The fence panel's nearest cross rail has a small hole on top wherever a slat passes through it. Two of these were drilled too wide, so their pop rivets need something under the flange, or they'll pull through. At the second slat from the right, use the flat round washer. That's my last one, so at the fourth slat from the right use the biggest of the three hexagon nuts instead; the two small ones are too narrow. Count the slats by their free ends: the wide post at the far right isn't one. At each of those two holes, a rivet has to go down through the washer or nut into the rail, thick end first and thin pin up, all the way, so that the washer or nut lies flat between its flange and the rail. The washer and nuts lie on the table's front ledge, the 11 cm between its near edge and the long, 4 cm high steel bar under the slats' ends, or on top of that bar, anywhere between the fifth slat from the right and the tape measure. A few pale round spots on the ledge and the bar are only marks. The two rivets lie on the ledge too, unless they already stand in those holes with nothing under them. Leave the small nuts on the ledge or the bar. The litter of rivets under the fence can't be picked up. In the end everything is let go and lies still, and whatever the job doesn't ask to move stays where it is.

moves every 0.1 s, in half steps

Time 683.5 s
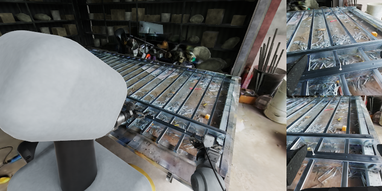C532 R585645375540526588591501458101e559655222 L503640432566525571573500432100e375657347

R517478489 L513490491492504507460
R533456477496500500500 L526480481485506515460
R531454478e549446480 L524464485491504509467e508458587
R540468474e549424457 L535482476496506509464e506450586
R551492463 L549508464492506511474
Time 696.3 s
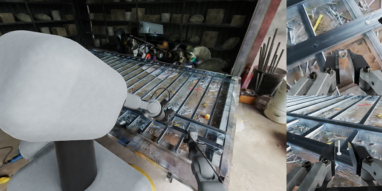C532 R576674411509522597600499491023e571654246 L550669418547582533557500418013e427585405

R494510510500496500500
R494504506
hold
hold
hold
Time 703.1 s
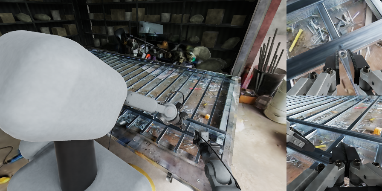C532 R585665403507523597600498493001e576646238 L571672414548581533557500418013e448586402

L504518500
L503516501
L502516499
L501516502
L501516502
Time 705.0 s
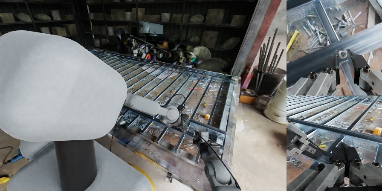C532 R585665403507523597600498493001e576646238 L575677416548581533557500418013e452589400

L508510507
L507512505
L505512502
L502510499
L501506497
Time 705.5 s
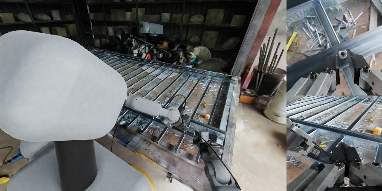C532 R585665403507523597600498493001e576646238 L576679417547581533558500418013e453591400

L501502497
hold
hold
L500500500501500502514
L500500500501500502513
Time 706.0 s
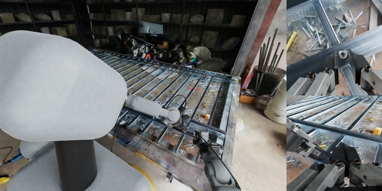C532 R585665403507523597600498493001e576646238 L576680417547582534558501418019e454591400

L500500500498500501510
hold
hold
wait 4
L495480498504510495509
L488458500508520489509
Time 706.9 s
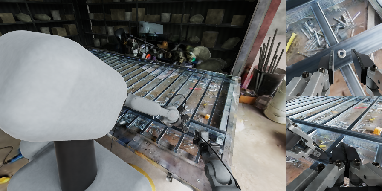C532 R585665403507523597600498493001e577646239 L576677417550580532553500415028e450590401

R496474505496500500500 L472446504510528485512
R491448512489500501500 L461448503509530484508
R475448538488500500500 L449460503508528482507
R462476555488500500500 L444466501507528483500
R459500545491498500500 L456482499503520489500
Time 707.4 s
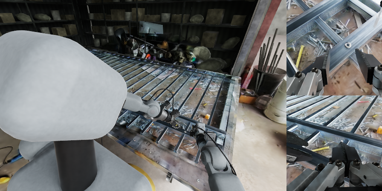C532 R580660409508532594600499492001e578647247 L565667418568570522531501405038e427585404

R472520536491498500500 L454482503505518488500
R480534534489500501500e510494543 L447478499505524484500
R480530527491500500500e515486533 L452488508503516489500
R488522516 L460490506501516490500
R491520509496500500500 L467486498502520487500e442514490
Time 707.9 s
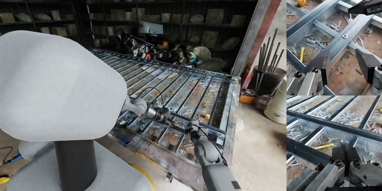C532 R576665415508538592600499492001e579646255 L555664417577563511514500401038e412584404

R492522507 L461490512503514489500e444516489
R494514506e513482507 L474494503500510491500
R496512505e518476504 L482494501500512491500
R498510501 L483498502501512493500
R498508501497498499500 L482500510501508493500
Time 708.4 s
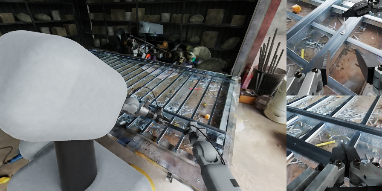C532 R575669416507539592600499492001e581644256 L548663418582557502502501400038e402587402

R500508500 L485498506501508493500
R500508500 L484500504501508493500
R498506501e513484502 L487504505502512492500
R498504501e515480503 L489508506501514490500
L493506508500508496500
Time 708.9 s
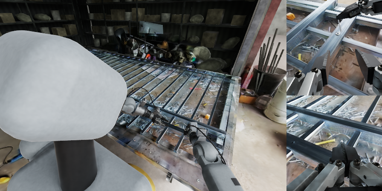C532 R576670416507540591600499493001e583642256 L545663418586550493492501400038e399589401

L496504509
hold
hold
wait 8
R500500504
R500500509
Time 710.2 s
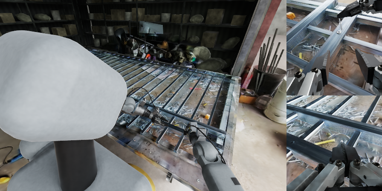C532 R576670416507540591600499493001e583641256 L545663418586550493491501400038e399589401

R499502510497500499500
R499504510
R499502507e509486509
R497504504e512484505
R501502502
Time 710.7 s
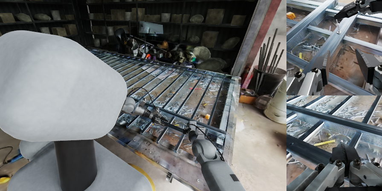C532 R575670418507541591600498493001e584640259 L545663418586550493491501400038e399589401

hold
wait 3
R499502498
R499506498
R499510498
R499514498
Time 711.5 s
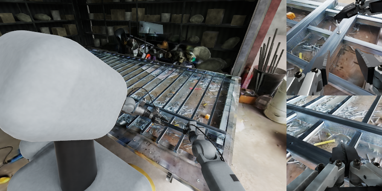C532 R576671418507541591600498493001e585639259 L545663418586550493491501400038e399589401

R499514498
R498512496e504494498
R496512497e504492500
R501512497
R500512500
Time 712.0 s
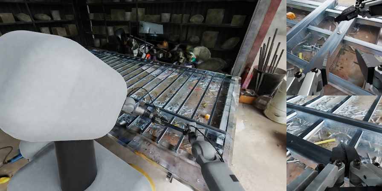C532 R575672418507541591600498493001e585639259 L545663418586550493491501400038e399589401

R502508499
R500508500
R500508500
R500508500
R500506500
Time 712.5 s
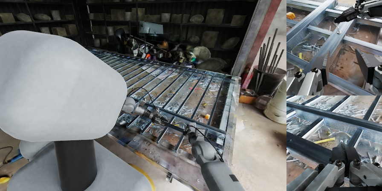C532 R576673418507541591600498493001e585639259 L545663418586550493491501400038e399589401

R498508501
R497508499e505492502
R499506498e505490502
R499504498
R499508498
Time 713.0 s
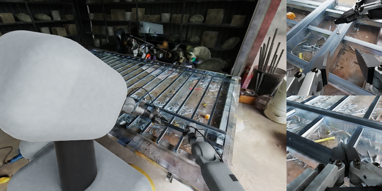C532 R576675418507541591600498493001e586638259 L545663418586550493491501400038e399589401

R499508498
R500500500
hold
hold
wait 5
R499502498504500500500
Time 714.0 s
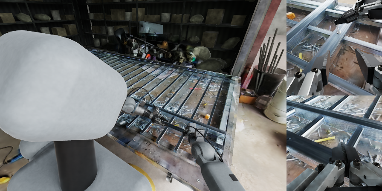C532 R575675418507541591600498493001e586638259 L545663418586550493491501400038e399589401

R499504498509500500500
R500508496512500498500
R500508496513500500500
R499512494513500500500
R499512494515500499500
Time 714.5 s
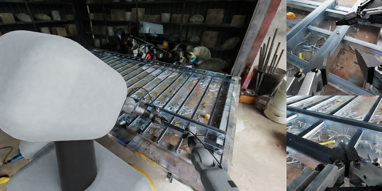C532 R575676417507530595600498493001e584640256 L545663418586550493491501400038e399589401

R500512496513500500500
R500512496512500500500
R499508498509500500500
R499508498
hold
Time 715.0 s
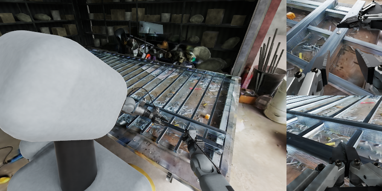C532 R576677417507524597600499493001e583642254 L545663418586550493491501400038e399589401

hold
hold
hold
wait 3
R500502500500500500520 L493480508501490493495
R500502500500500500520 L486462517500480488495
